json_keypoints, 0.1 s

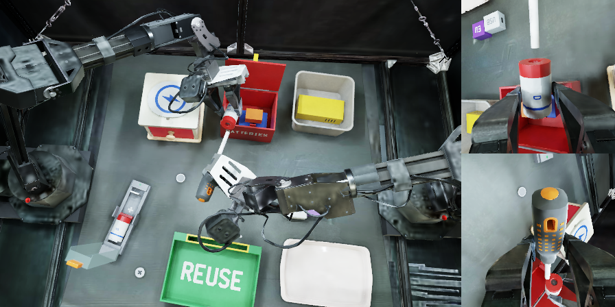R -5 48 200, 29 59 -76, 40 65 65, 29. L 162 15 160, -54 -36 -76, 7 88 -47, 32. Camera -182 12 923, 30 0 -95, 4 -100 1
{"right": {"points": [-39.7, -22.1, 291.3, -14.8, 32.1, 184.3, 4.9, 64.1, 216.5]}, "left": {"points": [226.9, 58.7, 251.3, 163.8, 38.0, 148.0, 160.0, -7.8, 172.7]}}

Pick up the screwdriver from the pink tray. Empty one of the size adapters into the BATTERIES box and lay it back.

{"right": {"points": [-39.7, -21.9, 303.8, -13.1, 40.5, 203.2, 1.3, 62.6, 227.1]}, "left": {"points": [224.0, 56.4, 244.9, 160.5, 30.4, 144.4, 157.4, -4.7, 163.5]}}
